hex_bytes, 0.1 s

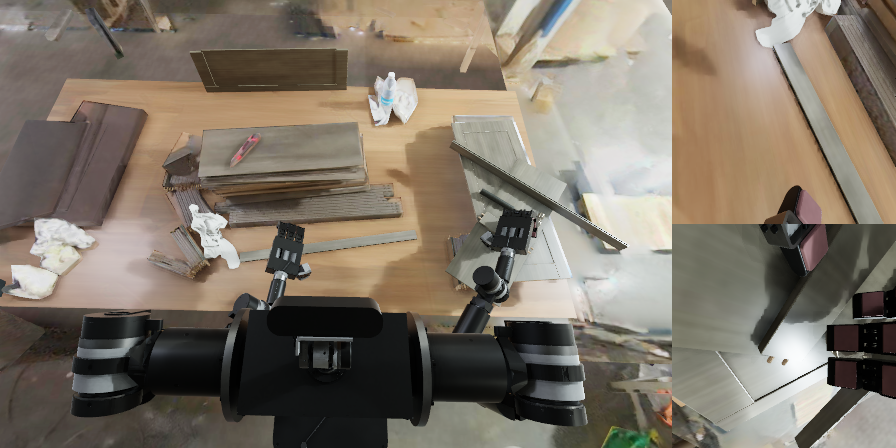R 675 1205 521, -14 70 70, 94 -13 32, 47, tips -30 93 155, -10 155 181, -33 158 140, -33 177 114. L -167 1243 430, 65 70 30, 60 -23 -77, 115, tips -31 -92 164, 51 -214 208, 45 -240 183, 40 -258 152. Camera 1370, 0 90 43, 100 0 0

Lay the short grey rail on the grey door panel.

8127FC7F08008008009C68008008008008008008008008008008008008008008008008008000FE800800800800800800800800800800800800
